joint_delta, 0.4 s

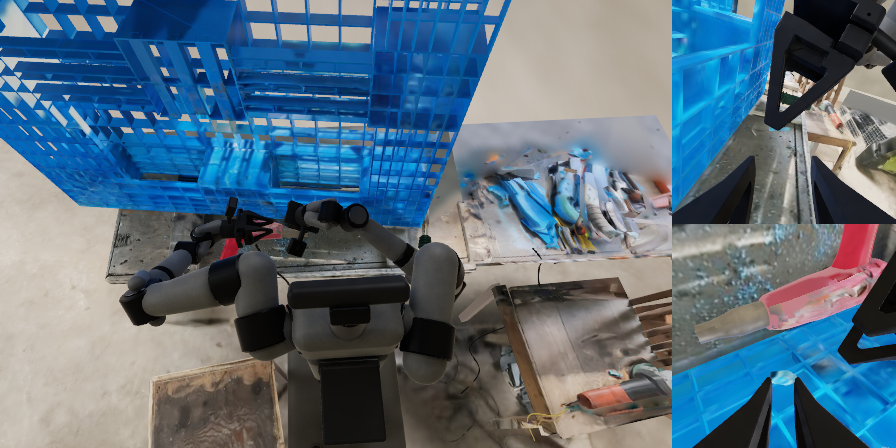R joints -9 22 -46 -131 -72 -20 -80, 365 129 168, 28 46 -84, 15 84 52, 14. L joints -19 71 -49 -89 69 -29 -83, 360 195 164, 0 -100 0, -97 0 26, 34. Camera -181 26 1202, 46 -2 -89, -6 -100 -1

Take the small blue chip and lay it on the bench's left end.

R492468487516504511499495 L495499489481490505521501
